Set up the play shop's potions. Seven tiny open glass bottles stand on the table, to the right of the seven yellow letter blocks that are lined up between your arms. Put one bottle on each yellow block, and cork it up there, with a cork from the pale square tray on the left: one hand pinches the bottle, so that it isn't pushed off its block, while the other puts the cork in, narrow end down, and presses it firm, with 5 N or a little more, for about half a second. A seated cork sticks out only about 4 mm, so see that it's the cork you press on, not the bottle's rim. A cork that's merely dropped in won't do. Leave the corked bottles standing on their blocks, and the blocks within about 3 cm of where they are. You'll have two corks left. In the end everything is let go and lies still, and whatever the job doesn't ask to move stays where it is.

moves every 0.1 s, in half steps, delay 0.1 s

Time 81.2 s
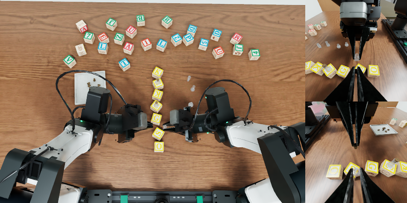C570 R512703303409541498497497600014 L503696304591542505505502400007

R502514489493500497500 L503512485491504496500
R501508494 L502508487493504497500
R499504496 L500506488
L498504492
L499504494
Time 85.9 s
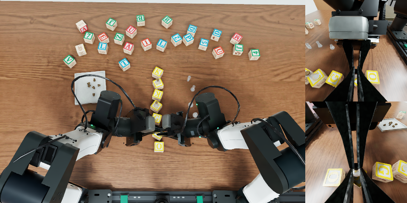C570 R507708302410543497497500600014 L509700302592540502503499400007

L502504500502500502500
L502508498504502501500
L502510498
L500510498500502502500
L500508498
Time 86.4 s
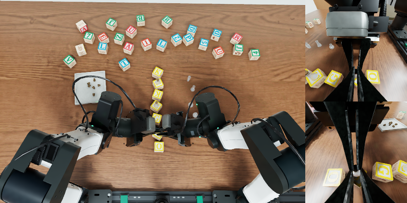C570 R507708302410543497497500600014 L509701302591540502503499400007

L500510498498500502500
L499512496
L499516496496500503500
L497514496
L497512496
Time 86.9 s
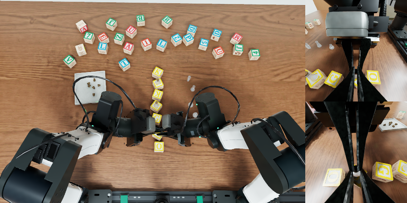C570 R507708302410543497497500600014 L509702302591540502502499400007

L497506496
L497506496
L497506496
L497506496
L499506496
L499506496
L499506496
L500504498
L498504498
hold
R500502502 L500502500500500502508
L500502500500500502508
L501492504506500499505
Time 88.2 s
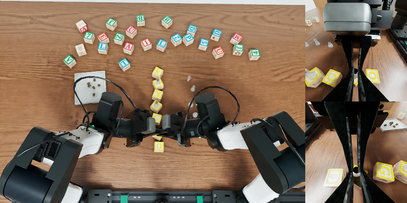C570 R507708301410542497497500600014 L509703301591541500502497400014

L502484508510500498500
L504482509512498498500
L506480511511496496500
L506480511511496494500
L506480511507498494500
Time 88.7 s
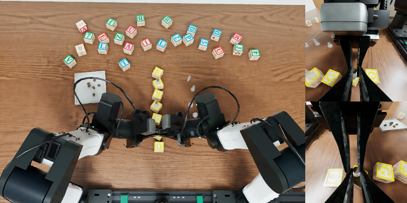C570 R507708301409542497497500600014 L509703301591541502503499400014

L506480511505498497500
L506480511507500496500
L506480511507500496500
L506480511507500496500
L506480511507500496500
L506482511505500495500
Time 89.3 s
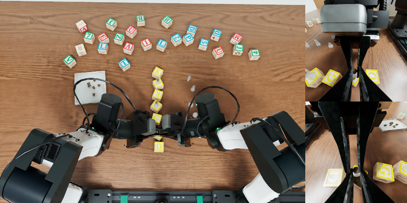C570 R507708301409542497496500600014 L509702301591541503503500400014

L504486509
L504488507
L503490505
L503490505
L503492504
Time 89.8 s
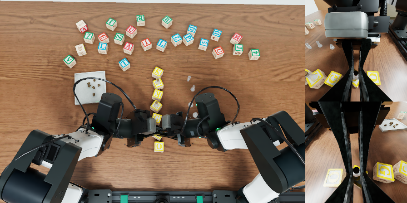C570 R507708301409542497496500600014 L510701302592540504504501400014

L500494502
hold
hold
hold
hold
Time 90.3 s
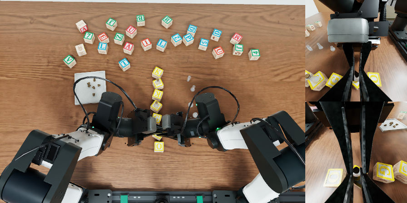C570 R507708301409542497496500600014 L510700302592539503503502400014

hold
R500500502 L500504498500500502485
R500498502 L500506498498500502485
L500512498496500503500
L497520496493498504500
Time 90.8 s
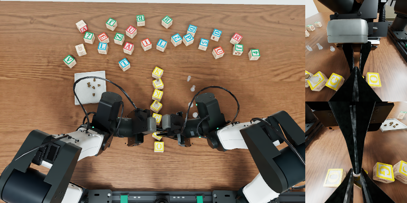C570 R507708301409542496496501600014 L510700302592539503503501400000

L497522496493498504500
L495526495491498506500
L494528493489498506500
L494528491489498506500
L492532491489498508500
